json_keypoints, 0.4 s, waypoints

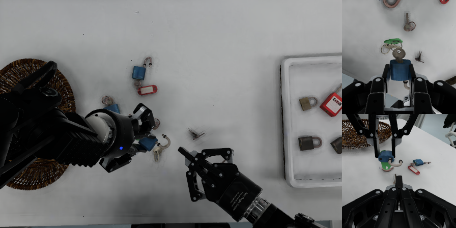R 302 -10 111, 59 73 -34, 80 -57 16, 0. L 323 71 118, -6 -34 -94, 81 -57 15, 30. Camera 311 5 703, 12 2 -99, 1 -100 -2
{"right": {"points": [231.5, -98.0, 151.5, 294.1, -4.3, 109.1, 310.2, -15.7, 112.3]}, "left": {"points": [330.5, 111.2, 230.7, 343.7, 56.3, 121.9, 303.2, 84.8, 114.1]}}

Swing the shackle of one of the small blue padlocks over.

{"right": {"points": [233.2, -98.9, 152.1, 296.1, -5.3, 109.9, 312.2, -16.8, 113.2]}, "left": {"points": [330.0, 110.3, 230.7, 330.7, 63.7, 119.7, 314.6, 75.2, 116.6]}}
